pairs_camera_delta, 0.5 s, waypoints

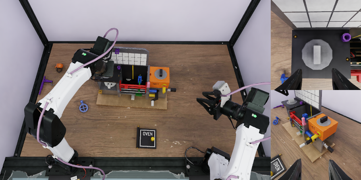R 264 29 814, -66 -37 65, 70 -61 36, 33. L -139 -88 926, 3 2 100, 100 6 -3, 38. Camera 979, 1 -51 -86

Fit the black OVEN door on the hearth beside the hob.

R: position x=+0 y=+0 z=+0 grip=+1 | L: position x=+1 y=+0 z=+49 rotation rx=-0.1 ry=+0.0 rz=+0.3 grip=+1
